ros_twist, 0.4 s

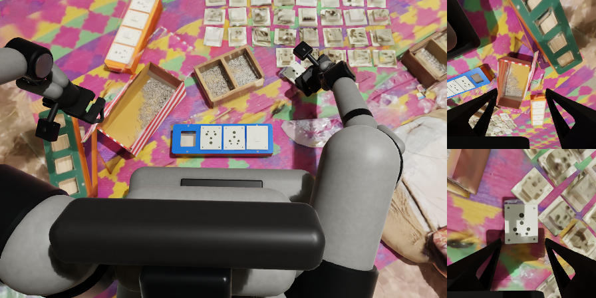R 531 -264 41, 37 24 -90, 70 -71 10, 80. L 314 347 240, 0 0 -100, 35 94 0, 89. Camera -10 -31 986, 30 3 -95, 2 -100 -3

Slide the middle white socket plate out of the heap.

right_twist: {linear: {x: 0.012, y: 0.009, z: -0.023}, angular: {x: 0.00, y: 0.00, z: 0.00}}
right_gripper: {position: 0.079}
left_twist: {linear: {x: 0.000, y: 0.000, z: 0.000}, angular: {x: 0.00, y: 0.00, z: 0.00}}
left_gripper: {position: 0.090}
